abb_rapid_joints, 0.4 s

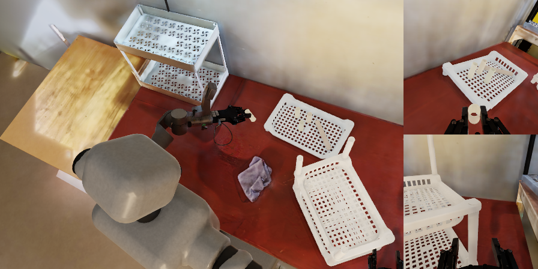R joints -54 44 36 -77 62 -31 60, 282 -518 125, 91 40 -9, 41 -91 0, 52. L joints 3 16 9 -100 -23 28 -30, 491 80 97, 68 -69 -26, -61 -72 33, 19. Camera 0 -347 1240, 25 41 -88, 57 -80 -20
T_ROB_R: MoveAbsJ [-54.4,44.1,36.2,-77.2,62.2,-31.3,60.4], vmax, fine, tool0;
T_ROB_R: g_MoveTo 51.7;
T_ROB_L: MoveAbsJ [3.0,15.6,8.7,-100.3,-23.0,27.7,-29.6], vmax, fine, tool0;
T_ROB_L: g_MoveTo 18.5;

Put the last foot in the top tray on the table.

T_ROB_R: g_MoveTo 52.0;
T_ROB_L: MoveAbsJ [-18.6,15.7,30.8,-89.5,-25.9,33.4,-19.2], vmax, fine, tool0;
T_ROB_L: g_MoveTo 14.0;
